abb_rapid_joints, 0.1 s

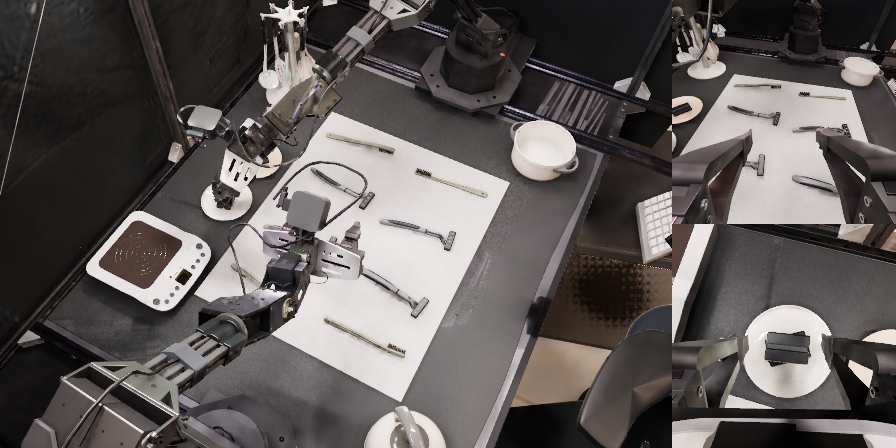R joints -18 39 -19 -35 54 74, 283 59 68, 54 18 -82, 27 -96 -3, 56. L joints -1 -23 64 -17 -19 7, 22 103 177, 8 -91 -40, -99 -12 8, 56. Camera -244 589 989, 27 -49 -83, -88 -48 0
T_ROB_R: MoveAbsJ [-18.3,38.8,-19.5,-35.5,54.1,73.9], vmax, fine, tool0;
T_ROB_R: g_MoveTo 56.2;
T_ROB_L: MoveAbsJ [-0.9,-22.7,63.5,-16.7,-18.9,7.4], vmax, fine, tool0;
T_ROB_L: g_MoveTo 56.2;

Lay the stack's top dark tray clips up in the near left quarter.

T_ROB_R: MoveAbsJ [-18.4,41.0,-20.0,-35.9,54.2,74.0], vmax, fine, tool0;
